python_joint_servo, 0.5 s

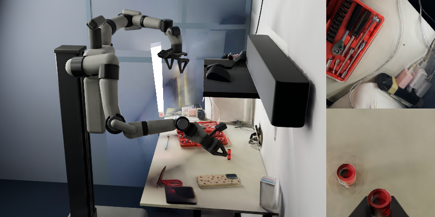R joints -7 22 -10 -100 6 43 -12, 603 -193 47, 76 18 -63, 36 -92 17, 15. L joints -84 75 -64 -122 5 -7 -89, 355 175 339, -3 1 -100, -70 71 2, 89. Camera 489 -1752 825, -10 93 -34, 99 10 0
right.servo_j([-0.125, 0.380, -0.182, -1.738, 0.097, 0.744, -0.215])
right.gripper.move(0.015)
left.servo_j([-1.463, 1.302, -1.110, -2.135, 0.082, -0.124, -1.557])
left.gripper.move(0.089)

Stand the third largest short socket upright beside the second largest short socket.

right.servo_j([-0.027, 0.199, -0.050, -1.595, 0.124, 0.411, -0.115])
right.gripper.move(0.000)
